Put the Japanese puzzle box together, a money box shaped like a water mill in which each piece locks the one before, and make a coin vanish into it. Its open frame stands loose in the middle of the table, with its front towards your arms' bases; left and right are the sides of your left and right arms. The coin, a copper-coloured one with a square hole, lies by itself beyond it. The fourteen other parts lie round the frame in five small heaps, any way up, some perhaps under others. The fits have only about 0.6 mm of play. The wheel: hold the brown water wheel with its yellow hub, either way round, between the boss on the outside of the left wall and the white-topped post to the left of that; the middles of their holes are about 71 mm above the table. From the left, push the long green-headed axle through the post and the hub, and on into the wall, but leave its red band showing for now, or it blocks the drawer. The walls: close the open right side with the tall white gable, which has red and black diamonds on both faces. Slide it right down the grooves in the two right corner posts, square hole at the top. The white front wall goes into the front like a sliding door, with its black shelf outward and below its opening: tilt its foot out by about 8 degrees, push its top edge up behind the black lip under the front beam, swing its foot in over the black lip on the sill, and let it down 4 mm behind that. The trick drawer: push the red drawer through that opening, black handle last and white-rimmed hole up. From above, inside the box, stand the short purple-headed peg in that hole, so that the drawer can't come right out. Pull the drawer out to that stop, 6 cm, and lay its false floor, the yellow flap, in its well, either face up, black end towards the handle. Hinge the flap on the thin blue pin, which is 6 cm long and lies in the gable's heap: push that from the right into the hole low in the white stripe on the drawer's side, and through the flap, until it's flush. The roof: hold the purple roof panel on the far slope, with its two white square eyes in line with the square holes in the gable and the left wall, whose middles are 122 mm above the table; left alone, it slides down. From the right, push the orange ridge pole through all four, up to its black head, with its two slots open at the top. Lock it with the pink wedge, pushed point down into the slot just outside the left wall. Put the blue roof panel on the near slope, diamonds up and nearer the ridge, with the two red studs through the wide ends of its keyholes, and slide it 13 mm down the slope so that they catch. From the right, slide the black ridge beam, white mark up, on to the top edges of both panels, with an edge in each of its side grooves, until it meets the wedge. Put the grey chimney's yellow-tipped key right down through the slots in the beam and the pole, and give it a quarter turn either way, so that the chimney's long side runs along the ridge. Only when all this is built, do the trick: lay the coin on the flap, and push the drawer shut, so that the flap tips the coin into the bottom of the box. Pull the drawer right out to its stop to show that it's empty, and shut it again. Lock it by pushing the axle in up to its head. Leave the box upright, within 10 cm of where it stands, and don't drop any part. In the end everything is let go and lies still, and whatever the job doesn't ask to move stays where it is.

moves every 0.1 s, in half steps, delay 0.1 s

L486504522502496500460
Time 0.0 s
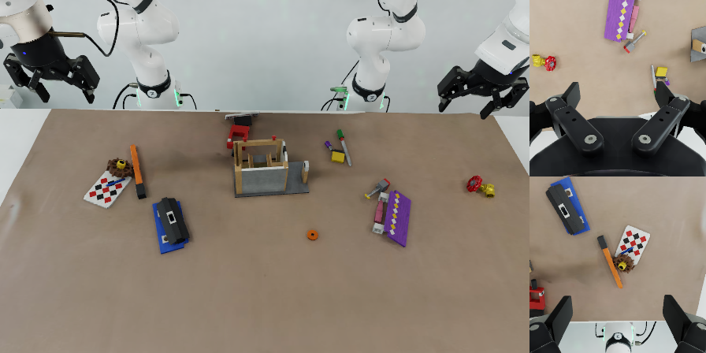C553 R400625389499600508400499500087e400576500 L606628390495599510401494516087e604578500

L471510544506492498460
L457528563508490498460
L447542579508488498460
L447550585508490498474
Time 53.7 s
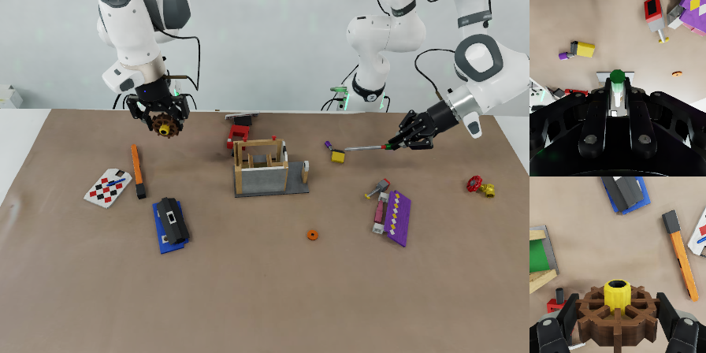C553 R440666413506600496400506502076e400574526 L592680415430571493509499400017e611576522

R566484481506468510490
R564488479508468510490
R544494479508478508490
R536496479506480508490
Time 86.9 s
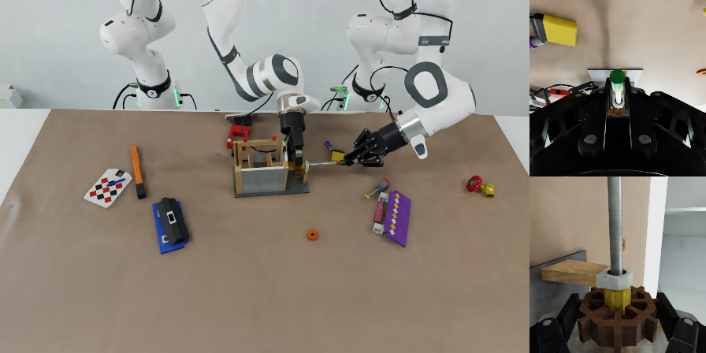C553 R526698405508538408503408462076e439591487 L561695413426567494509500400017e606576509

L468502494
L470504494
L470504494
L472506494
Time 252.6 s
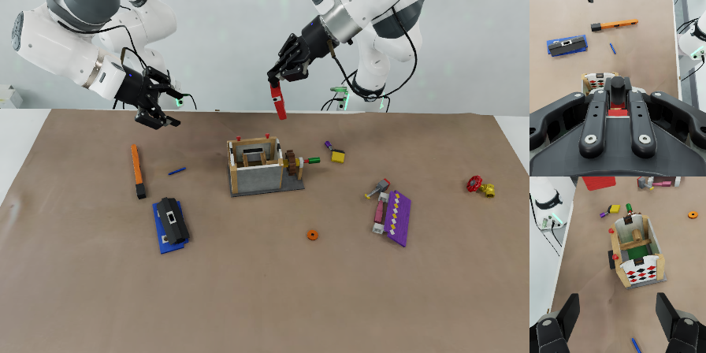C553 R447650411568572516500523403076e388575517 L503628421434575498495498600017e614576521

R422496509490496532500 L501482534468516484490
R422498511492496532500 L503486534468516484490
R426500511494496530500 L503488532470516484490
R448498513496498520500 L508492526478512488490
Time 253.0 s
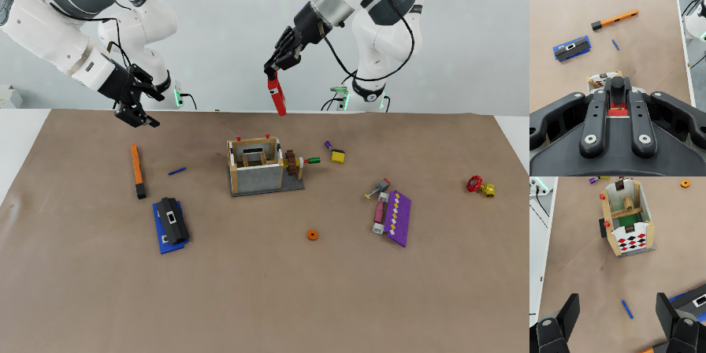C553 R435650409554583512498516401076e388575519 L501626425439579493504511599017e615576524

R454500515498498518500 L512496522480510488490
R458502517498496516500 L514498518480508488490
R460502517498496516500 L514500518482508490490
R466500517498496514500 L512498518484508490490
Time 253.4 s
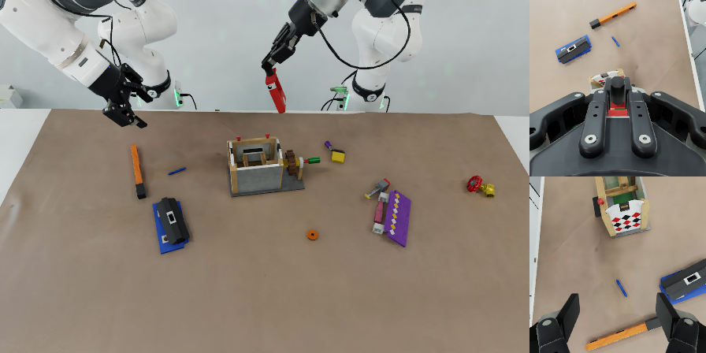C553 R429650408547588511497513401076e388575520 L500625427442581491509518598017e615576525

R470498520498498512500 L514500516484506492490
R474498520500498510500 L516500516486506492490
R474498520500498510500 L516500516486504492490
R474498520500498510500 L516500516486504492490
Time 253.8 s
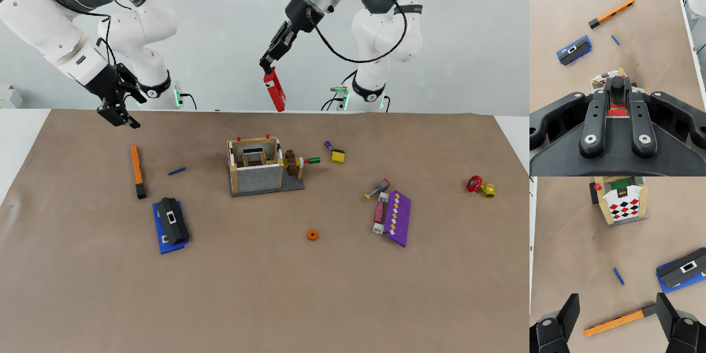C553 R426650408542590509497512401076e388575521 L499625429444582490513521597017e615576525

R474500520500498510500 L516500516486504492490
R482498520500498508500 L518500512488502494490
R488498520 L520502510490500496490
R492498522 L520502506492500496490
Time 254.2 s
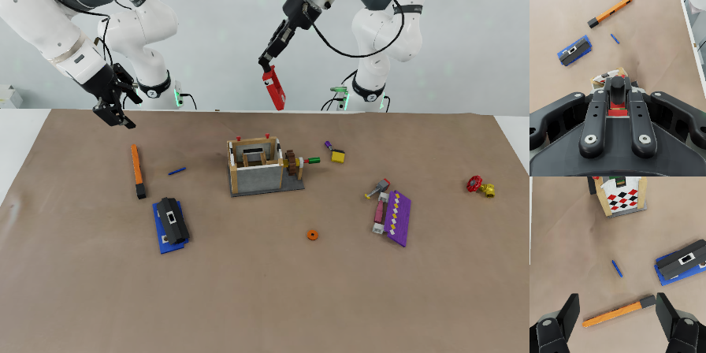C553 R424650408538592509497511401076e388575521 L499624430445583489515523596017e615576526

R492498522 L522502506492500496490
R492498522 L520502506492500496490
R494498520 L518502508494500498490
R498500520 L514502508
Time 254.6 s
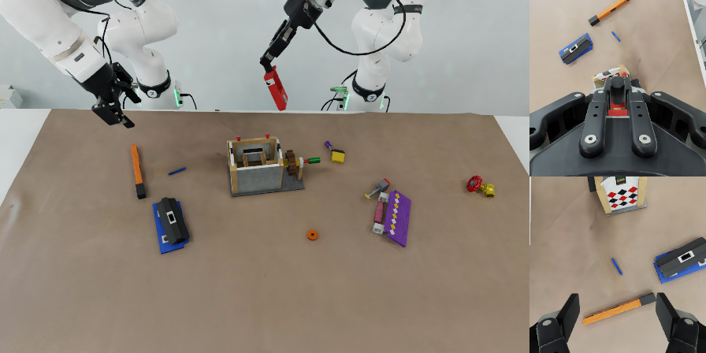C553 R423650408537592509497510401076e387575522 L500625430446583487516526595017e616577527

R500504516 L508502504
R500506512
R500506506
R500504502 L496500496
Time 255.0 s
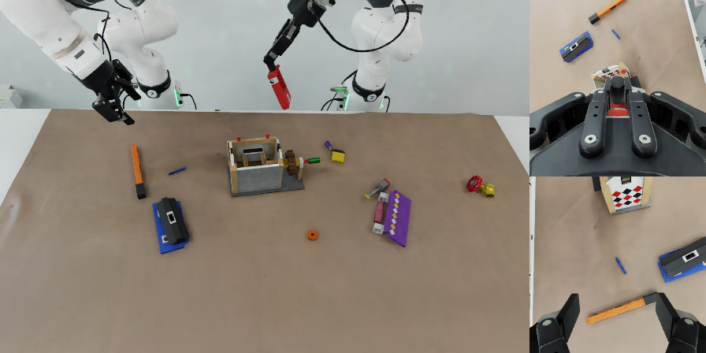C553 R423650411537592510497511401076e387575523 L502625431446583486516527595017e618577529

L496500496
L496500496
L496500496
L496500496
L496500496
L496500496
L496500496
L496500496
L496500496
L496500498
L496498498
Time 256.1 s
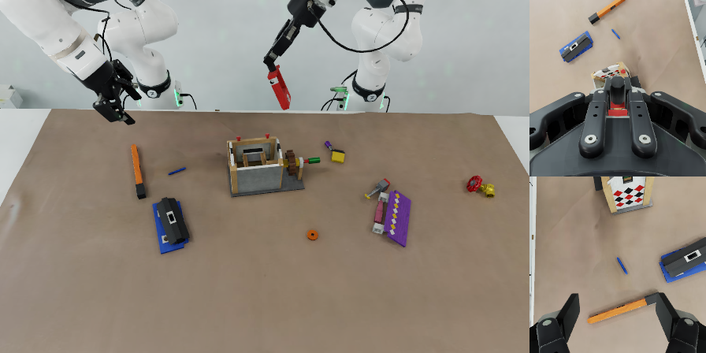C553 R423650411537592510498512401076e387575524 L502625431446583486516526595017e617577529

L496496498
L496496498
L498496500
R470504494496498512500 L494500514490508492490
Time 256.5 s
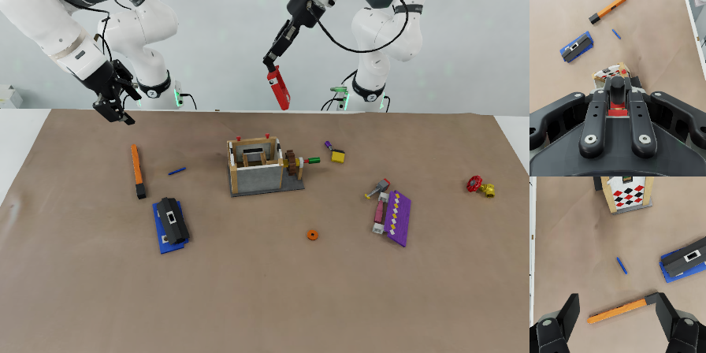C553 R423650411537592510497511401076e387575524 L501625430446583486516527595017e617577529

R438508489492498526500 L488502528482516486490
R440506491492498526500 L488502530482516484490
R432506491490498532500 L485506540478518482490
R424508493489496538500 L487510544474522478490
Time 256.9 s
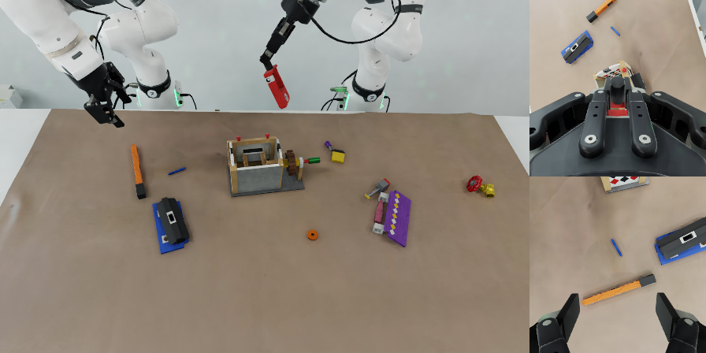C553 R413652409524597506498507400076e387575524 L499625433451585482525533591017e616577529

R442506497492498530500 L493510536480518482490
R444510499492496530500 L493516540478520480490
R438516499489496534500 L495524544476524478490
R452516503492498526500 L493536552474528472490
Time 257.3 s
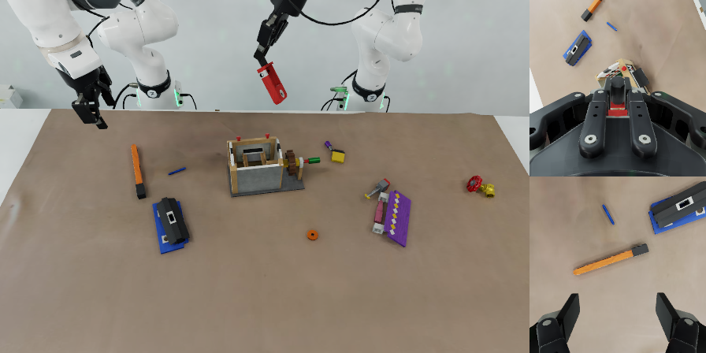C553 R403652407505600501499502400076e388575525 L496627438458588476538541583017e615577531

R476514508496498514500 L493546558473530468490
R492510512 L493556558475530466490
R496506510 L493564556475530466490
R498504510 L493572554477530464490
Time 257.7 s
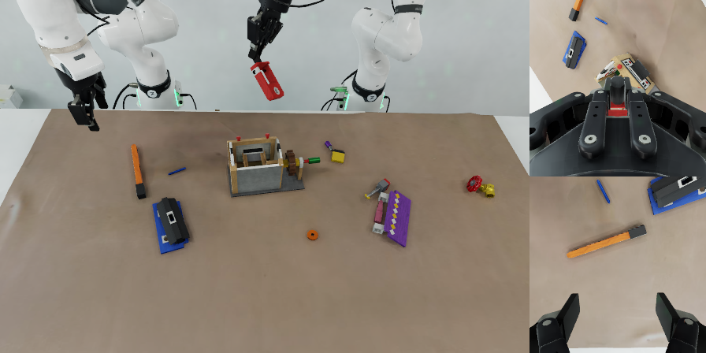C553 R400654407500600500500500400076e389575526 L492633446468590469557544569017e613577532

R498504508 L495580552477532464490
R498504508 L495586548479532464490
R500504506 L495592546481532464490
R500502504 L501568532486522474490
